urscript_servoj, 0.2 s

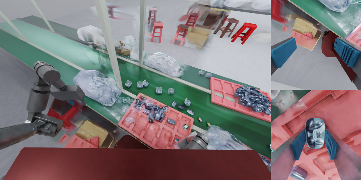R joints 84 -82 51 103 -1 -92 10, 141 -311 40, 5 -3 -100, -49 87 -5, 35. L joints -117 -76 112 -114 -31 133 -37, 342 389 266, -3 0 -100, 2 -100 0, 74. Torso joints 249. Base. Camera 59 1 814, 58 1 -81, 1 -100 -1
servoj([1.4620, -1.4231, 0.8841, 1.8001, -0.0135, -1.6069, 0.1816]) # right
rq_move(136) # right
servoj([-2.0492, -1.3310, 1.9501, -1.9930, -0.5408, 2.3294, -0.6432]) # left
rq_move(0) # left
set_torso([0.249])
set_base([0.000, 0.000, 0.0000])

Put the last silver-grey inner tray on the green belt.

servoj([1.4928, -1.4189, 0.9083, 1.8918, 0.0206, -1.7217, 0.1591]) # right
rq_move(152) # right
set_base([0.000, 0.000, -0.0009])
